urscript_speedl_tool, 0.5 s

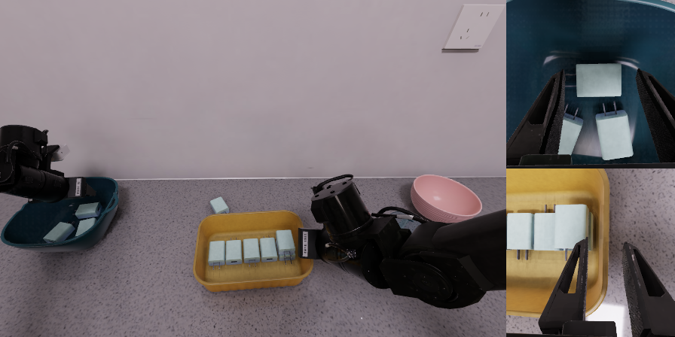R 118 392 258, -16 74 66, 99 15 7, 26. L -440 413 394, -10 82 56, 98 -1 18, 60. Camera 489, 0 64 77, 100 0 0

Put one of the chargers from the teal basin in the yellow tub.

speedl(in_tool([0.000, 0.000, 0.000, 0.00, 0.00, 0.00]), a=5) # right
rq_move(186) # right
speedl(in_tool([-0.001, -0.002, 0.004, 0.00, 0.00, 0.00]), a=5) # left
rq_move(93) # left
